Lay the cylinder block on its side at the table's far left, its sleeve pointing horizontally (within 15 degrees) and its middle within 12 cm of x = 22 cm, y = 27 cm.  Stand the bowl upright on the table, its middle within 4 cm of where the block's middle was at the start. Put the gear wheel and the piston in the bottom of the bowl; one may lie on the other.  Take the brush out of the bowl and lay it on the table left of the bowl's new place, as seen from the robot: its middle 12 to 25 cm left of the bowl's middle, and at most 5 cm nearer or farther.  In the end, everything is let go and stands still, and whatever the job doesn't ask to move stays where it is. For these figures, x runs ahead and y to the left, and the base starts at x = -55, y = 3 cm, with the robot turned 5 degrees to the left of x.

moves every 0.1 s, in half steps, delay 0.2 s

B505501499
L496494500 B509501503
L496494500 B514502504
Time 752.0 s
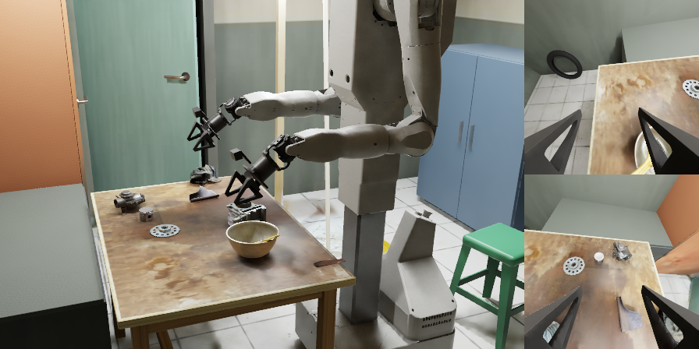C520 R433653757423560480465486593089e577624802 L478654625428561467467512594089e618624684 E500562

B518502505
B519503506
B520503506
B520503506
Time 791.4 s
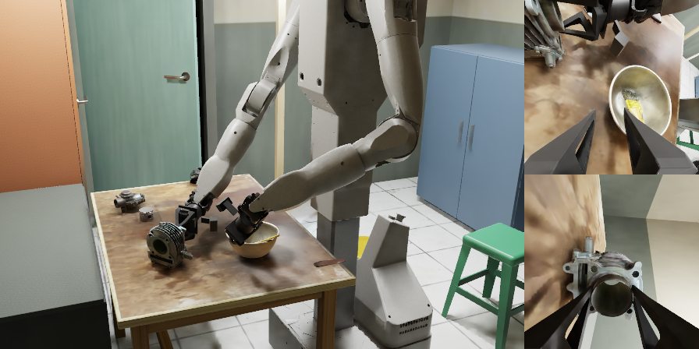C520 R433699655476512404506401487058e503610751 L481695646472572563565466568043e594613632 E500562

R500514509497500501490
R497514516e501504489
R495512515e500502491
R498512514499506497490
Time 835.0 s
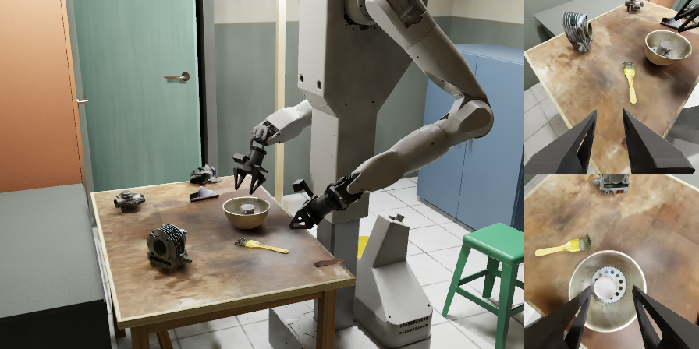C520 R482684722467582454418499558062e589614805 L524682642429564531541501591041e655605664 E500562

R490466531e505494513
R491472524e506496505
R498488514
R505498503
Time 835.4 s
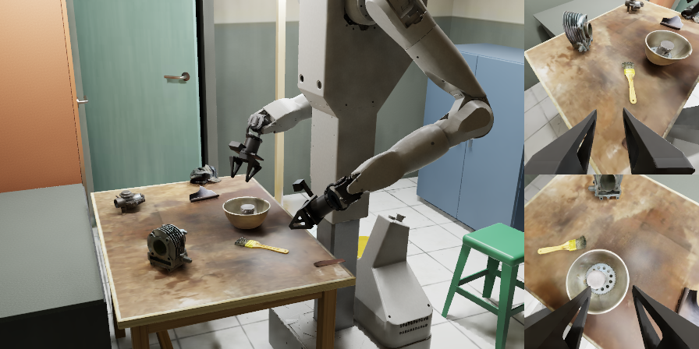C520 R478676730466583455418498557062e588613809 L524682642429564531541501591041e655605664 E500562

R509502500
R506504501
R505504503
R504502502
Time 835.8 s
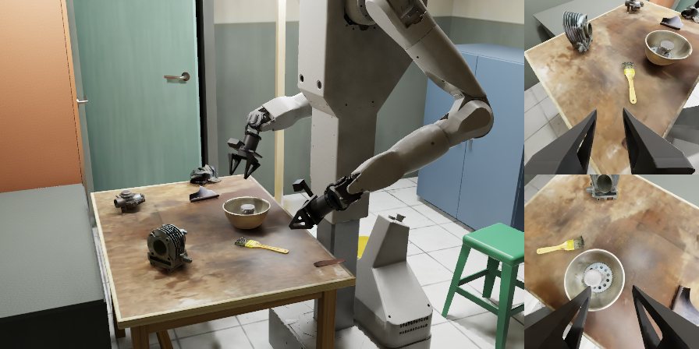C520 R478675730466582454418498557062e588613810 L524682642429564531541501591041e655605664 E500562

hold
hold
hold
hold
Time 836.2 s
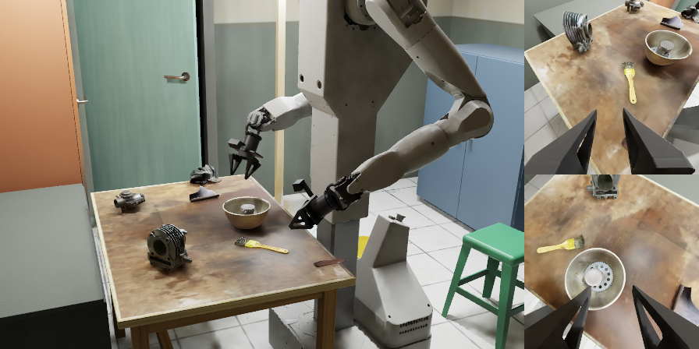C520 R479676730467583455418499557062e588613810 L524682642429564531541501591041e655605664 E500562

hold
hold
hold
hold
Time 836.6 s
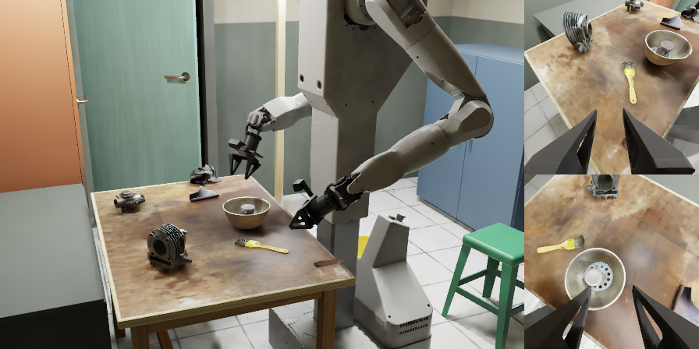C520 R479676730467583455418499557062e588613810 L524682642429564531541501591041e655605664 E500562

hold
hold
hold
hold
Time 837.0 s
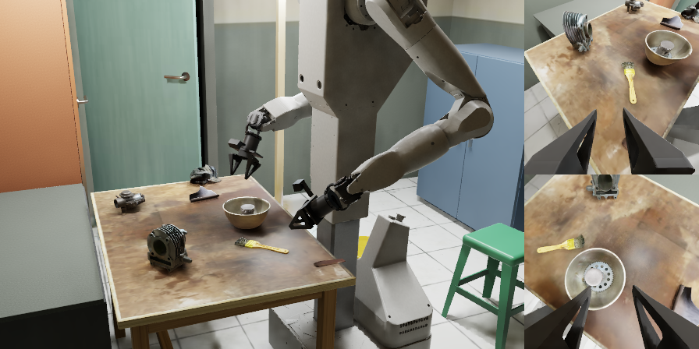C520 R479676730467583455418499557062e588613810 L524682642429564531541501591041e655605664 E500562

hold
hold
hold
hold
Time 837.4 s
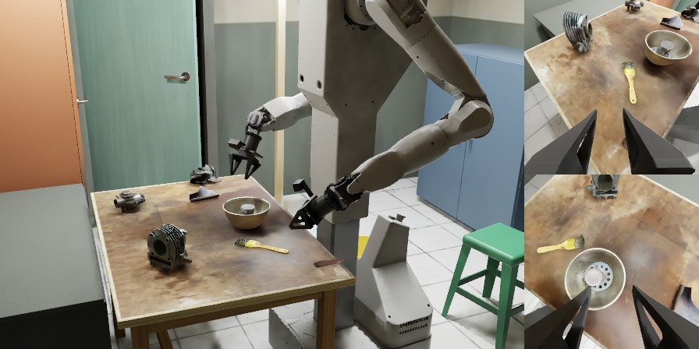C520 R479676730467583455418499557062e588613810 L524682642429564531541501591041e655605664 E500562

done
